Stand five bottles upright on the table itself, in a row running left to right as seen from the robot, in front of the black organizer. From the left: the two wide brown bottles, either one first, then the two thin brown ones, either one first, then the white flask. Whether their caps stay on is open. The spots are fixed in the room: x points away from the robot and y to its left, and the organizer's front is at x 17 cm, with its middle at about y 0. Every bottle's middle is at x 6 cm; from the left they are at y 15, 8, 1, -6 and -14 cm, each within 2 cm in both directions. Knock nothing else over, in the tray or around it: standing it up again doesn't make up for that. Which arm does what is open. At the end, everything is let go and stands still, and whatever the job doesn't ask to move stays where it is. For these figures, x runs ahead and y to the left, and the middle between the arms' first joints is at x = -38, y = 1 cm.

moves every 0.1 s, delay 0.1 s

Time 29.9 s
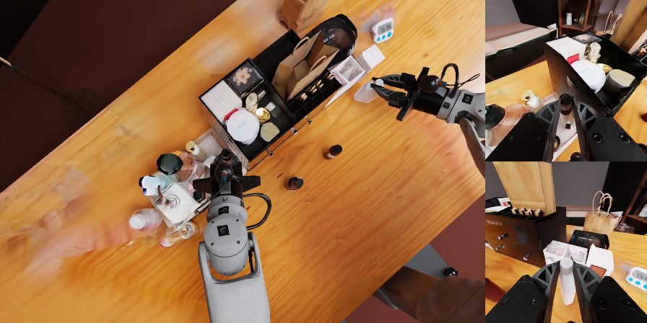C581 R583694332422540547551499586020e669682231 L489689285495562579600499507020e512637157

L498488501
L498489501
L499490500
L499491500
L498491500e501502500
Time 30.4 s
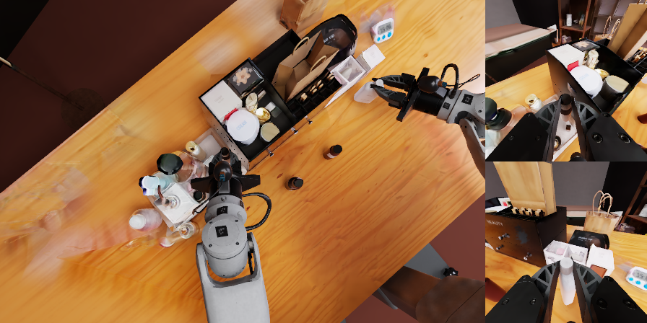C581 R583695332422540547551499586020e669682231 L488684285495562579600500507020e511636157

L498491500
L501495501
L502498501
L502498501
L502498501
L501498501
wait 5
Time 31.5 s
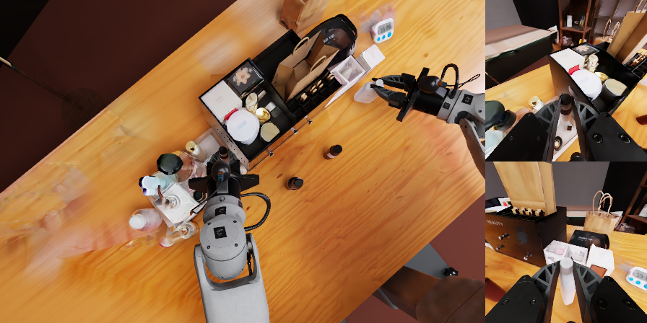C581 R583695332422540547551499586020e669682230 L488682285494561579600500507020e511636155

L511499489
L521499478
L515502479
R499500496 L514502479
R498501491500499500490 L520500476
R497502489 L523501472
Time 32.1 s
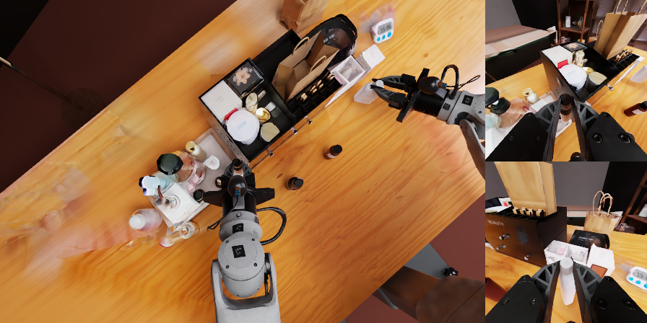C581 R583695331422541547551499586020e669682230 L497681277495561579600499507020e512634147

R496502486 L527505480
R495501483500498500490 L531508488
R495501482 L533509493
R495501483 L531512501
R494502482 L531514509
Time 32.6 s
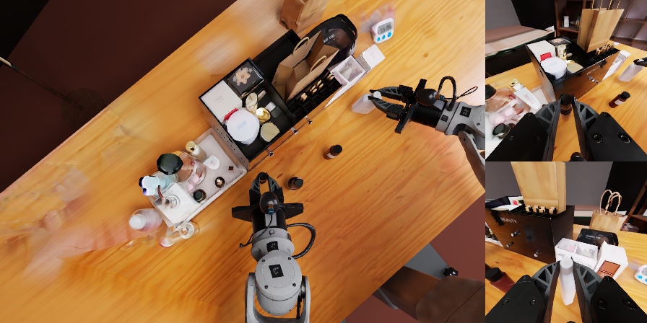C581 R581695323421541545549500587020e671682224 L512683270494561579600500508020e514634140

R494502481500498500490 L533514514
R495502481 L533514515e505526518
R495502482 L533514515e507527519
R494502482500499501490 L533514515
R494501482 L533516511
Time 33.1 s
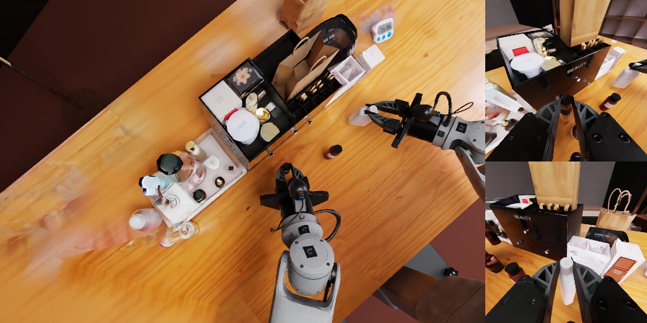C581 R578697314420541544548500588020e671682218 L527689277494561579600500508020e516644147

R495502482500498500490 L534518507
R495501482 L535518505
R496501485 L534518501
R496501487 L532518498
R497501490 L527516497
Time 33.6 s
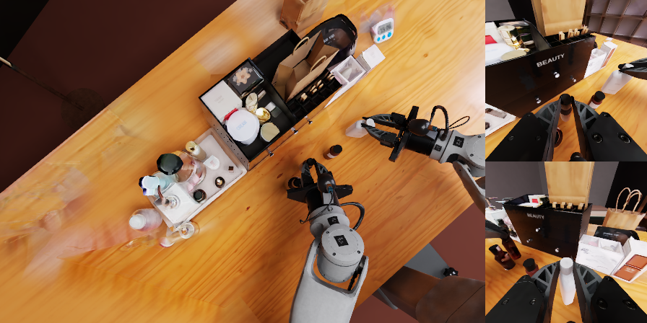C581 R576697306419541542546500589020e673681212 L543697280494561579600500508020e520652153

R498500493 L518511498
R499505497 L508513499
R499508499 L502515499
R500510499 L500517498
R500508500 L500514499
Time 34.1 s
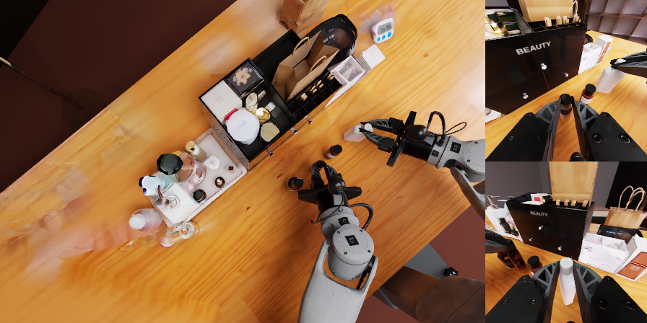C581 R575699303419540542546500589020e673680209 L549703280495561579600499507020e523656154

R500507500 L500511499
R500506500 L500509499
R499506500 L500508499
R499507499 L499509499
R499507499 L499509499
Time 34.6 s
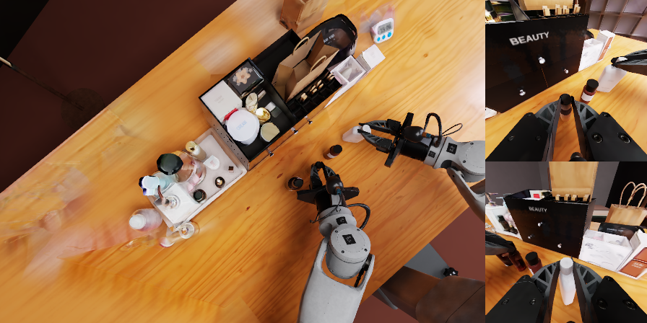C581 R575702303419540542546500589020e673680209 L549707280495561579600499507020e524657154

R500507500 L500508499
R500504500500499500518 L500505499499500500519e504505499
R500502500500499500518 L500503499499500500519
R500500500500500500514 L499502499500499500515
L499502499
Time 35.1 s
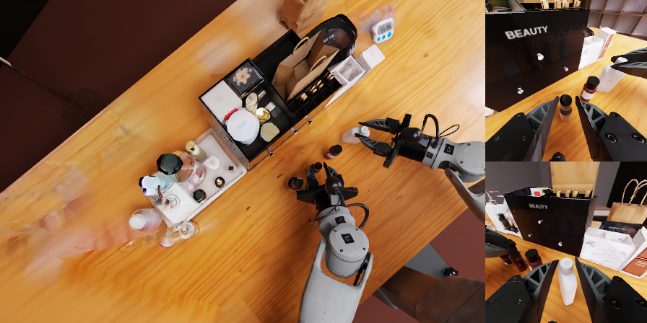C581 R575704303419540542545500589036e673680209 L550709280495561579600499507036e525658154

L498501500
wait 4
R505489498 L500490495
R511478495 L501479491
R519467496 L497473490500498500500
R525463496 L492473490500496500500
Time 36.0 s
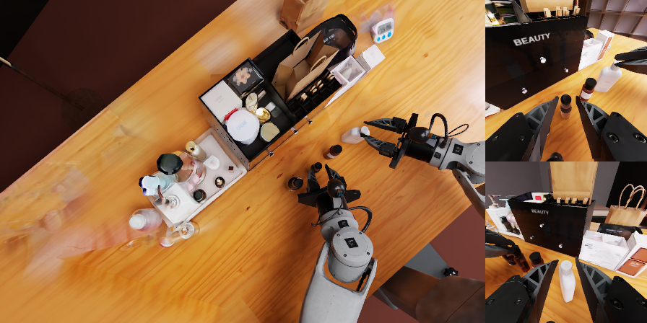C581 R578698302419541541546500589037e675679208 L549704277494562578600500508037e524657152

R526465499 L483479491501491500500
R525470500 L475486492501487500500
R518479501 L481493494500490500500
R509491501 L478495494500488500500
R502498500 L470495492500484499500
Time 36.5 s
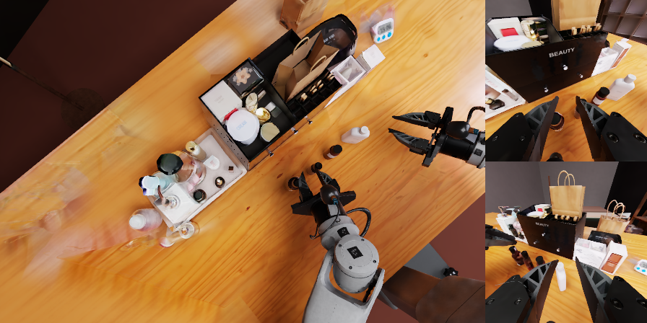C581 R589684301419540542546500589037e681677207 L539697273479561576596501526037e524656149

L483496495500491499500
L482498495501490500492e507508499
L472500493501484500492e510511501
L468502491500482499500
L467503491500482499500
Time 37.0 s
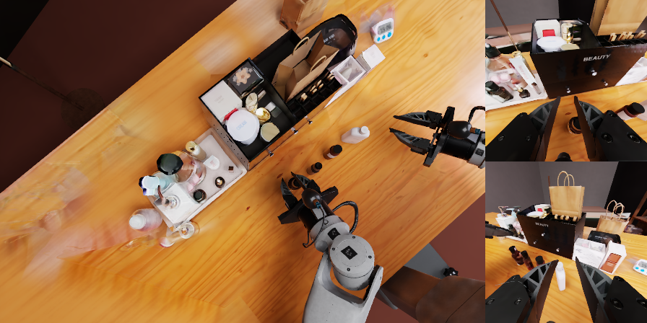C581 R589684301419541542546500589037e681677207 L524695270460561568586501550030e527660149

L466502492500482499500
L467503492500482499500
L467503493501482499500
L467503492500483499500
L466502492500482500500e512512514
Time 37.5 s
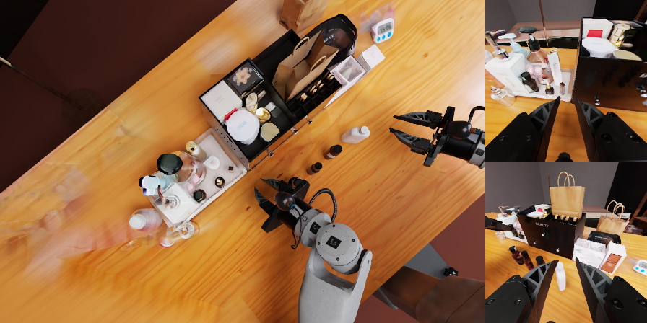C581 R589684301419540542546500589037e681677207 L506697264440562551565500576030e530664154

L465501493501482500500e513513517
L467505492501482499500
L467503492500482499500
L480500497500489499500
L483500499501491500500
